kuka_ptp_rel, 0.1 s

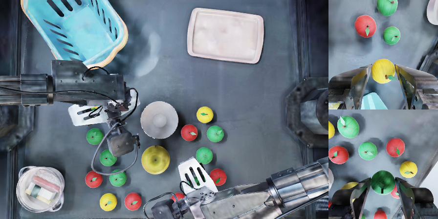R joints 25 14 5 0 69 1, -178 -94 94, -1 0 -100, -91 -42 1, 46. L joints 5 13 12 -8 85 74, 0 152 98, -15 34 -93, -33 87 37, 42. Camera -34 -9 719, 7 0 -100, -1 -100 0

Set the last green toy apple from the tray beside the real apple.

R: PTP_REL {A1 -0.10, A2 0.25, A3 0.32, A4 0.07, A5 -0.29, A6 -0.06}
R: GRIP(29.7)
L: PTP_REL {A1 0.04, A2 0.30, A3 0.24, A4 -0.01, A5 -0.55, A6 0.08}
L: GRIP(30.5)
